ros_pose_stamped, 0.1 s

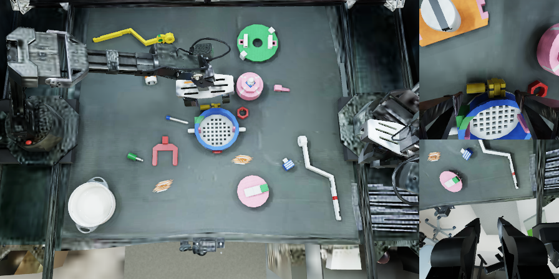R -136 -334 270, -27 26 -93, -29 -94 -18, 21. L 75 -5 49, 1 -16 -99, 2 -99 16, 67. Camera -264 -1 990, 24 0 -97, -1 -100 0
right_pose: {position: {x: -0.1365, y: -0.3338, z: 0.2697}, orientation: {x: -0.973, y: 0.129, z: 0.154, w: 0.114}}
right_gripper: {position: 0.0215}
left_pose: {position: {x: 0.0747, y: -0.0051, z: 0.0490}, orientation: {x: 0.997, y: 0.010, z: 0.004, w: 0.079}}
left_gripper: {position: 0.0665}

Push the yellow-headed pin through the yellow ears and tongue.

right_pose: {position: {x: -0.1414, y: -0.3308, z: 0.2609}, orientation: {x: -0.976, y: 0.130, z: 0.140, w: 0.103}}
right_gripper: {position: 0.0210}
left_pose: {position: {x: 0.0718, y: -0.0090, z: 0.0510}, orientation: {x: 0.995, y: 0.010, z: 0.004, w: 0.095}}
left_gripper: {position: 0.0670}
